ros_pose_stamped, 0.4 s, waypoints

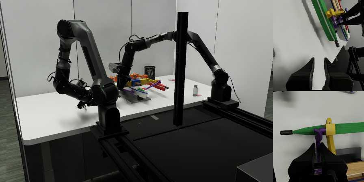R 313 103 93, 14 26 -96, 99 -5 13, 9. L 237 249 60, 17 -83 -54, -40 -56 73, 19. Camera -816 626 453, 84 -46 -29, -49 -87 -1
right_pose: {position: {x: 0.3129, y: 0.1028, z: 0.0932}, orientation: {x: -0.711, y: -0.688, z: -0.141, w: 0.045}}
right_gripper: {position: 0.0087}
left_pose: {position: {x: 0.2372, y: 0.2485, z: 0.0601}, orientation: {x: 0.866, y: -0.141, z: 0.170, w: 0.449}}
left_gripper: {position: 0.0189}

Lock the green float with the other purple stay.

right_pose: {position: {x: 0.3128, y: 0.1047, z: 0.0931}, orientation: {x: -0.720, y: -0.668, z: -0.190, w: -0.007}}
right_gripper: {position: 0.0000}
left_pose: {position: {x: 0.2374, y: 0.2492, z: 0.0596}, orientation: {x: 0.867, y: -0.141, z: 0.170, w: 0.447}}
left_gripper: {position: 0.0192}
